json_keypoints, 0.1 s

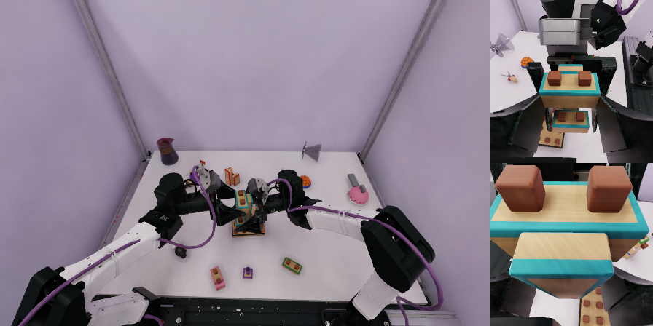R 247 52 197, -20 98 -9, 98 20 0, 74. L 251 40 272, 19 -98 0, -98 -19 0, 63. Camera -126 16 825, 70 2 -71, 2 -100 -1
{"right": {"points": [270.3, -65.7, 207.7, 200.5, 42.2, 197.0, 293.1, 60.8, 197.0]}, "left": {"points": [227.4, 157.5, 271.8, 210.1, 31.7, 272.1, 291.5, 47.9, 272.2]}}

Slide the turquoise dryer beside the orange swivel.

{"right": {"points": [271.1, -66.1, 208.6, 222.3, 46.0, 198.0, 273.5, 56.2, 198.4]}, "left": {"points": [227.3, 157.5, 271.8, 229.9, 35.7, 272.2, 271.0, 43.8, 272.2]}}
